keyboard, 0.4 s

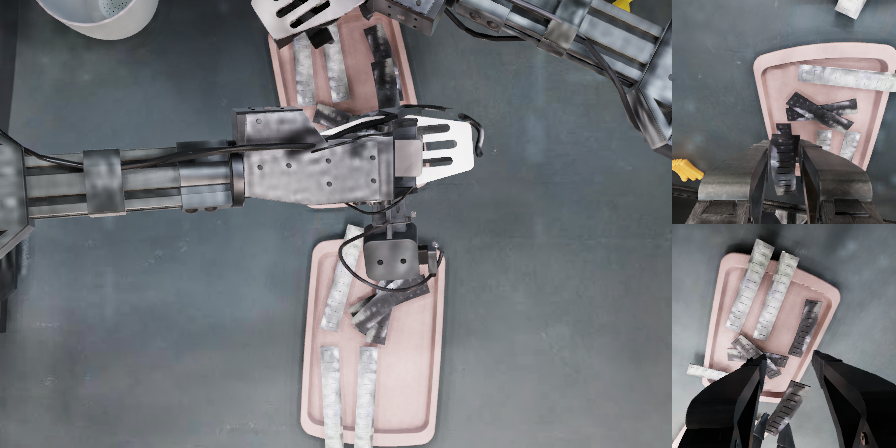R -14 738 236, 2 100 -1, 85 -1 53, 34. L 30 760 130, 9 96 28, -99 12 -9, 19. Camera 854, -3 100 5, 100 3 0

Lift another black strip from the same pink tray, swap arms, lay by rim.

R> r1 w3 x1 L> d4 f36 w49 q4 l3 x5
